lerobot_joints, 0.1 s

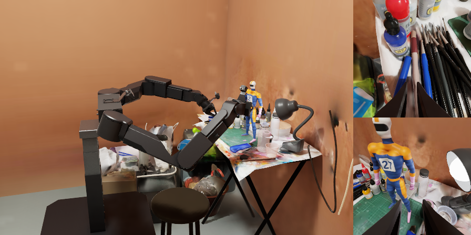R joints -68 24 23 -71 -54 17 55, 779 -169 218, 78 58 -23, 60 -80 1, 30. L joints 90 -43 -95 81 93 25 -42, 749 252 31, 67 -15 -73, -22 -97 0, 14. Torso joints 221. Base. Camera 85 -1721 771, 19 92 -34, 98 -21 0
{"right_j1.pos": -67.7, "right_j2.pos": 23.9, "right_j3.pos": 22.9, "right_j4.pos": -70.9, "right_j5.pos": -54.1, "right_j6.pos": 16.7, "right_j7.pos": 54.7, "right_grip.pos": 30, "left_j1.pos": 90.4, "left_j2.pos": -43.4, "left_j3.pos": -95.2, "left_j4.pos": 81.1, "left_j5.pos": 93.2, "left_j6.pos": 24.6, "left_j7.pos": -41.5, "left_grip.pos": 14, "t1.pos": 221.0, "forward.pos": 0.0, "left.pos": 0.0, "turn_left.pos": 0.0}

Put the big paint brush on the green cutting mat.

{"right_j1.pos": -67.7, "right_j2.pos": 23.9, "right_j3.pos": 22.9, "right_j4.pos": -70.9, "right_j5.pos": -54.1, "right_j6.pos": 16.7, "right_j7.pos": 54.7, "right_grip.pos": 32, "left_j1.pos": 90.4, "left_j2.pos": -43.2, "left_j3.pos": -95.2, "left_j4.pos": 81.1, "left_j5.pos": 93.2, "left_j6.pos": 24.5, "left_j7.pos": -41.5, "left_grip.pos": 14, "t1.pos": 221.0, "forward.pos": 0.0, "left.pos": 0.0, "turn_left.pos": 0.0}
